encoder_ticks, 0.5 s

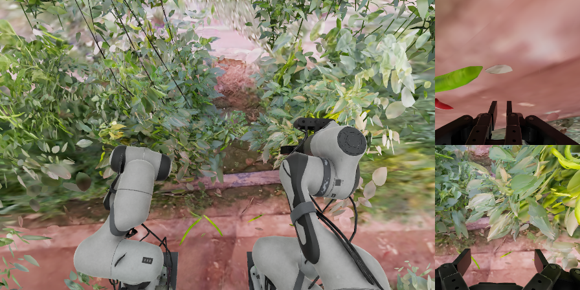R joints -5 -64 -8 -162 -1 125 -8, 344 -318 727, 45 2 -89, -3 -100 -4, 88. L joints -7 79 20 -120 10 160 23, 203 475 58, -59 35 -73, -51 -86 0, 17. Camera -126 -11 1509, 54 -2 -84, -1 -100 2
1995,1325,1960,206,2034,3469,1955,88,1968,2944,2272,688,2165,3867,2307,17

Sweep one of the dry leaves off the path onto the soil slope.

1995,1325,1960,206,2034,3469,1955,88,1979,3007,2263,755,2163,3862,2296,17
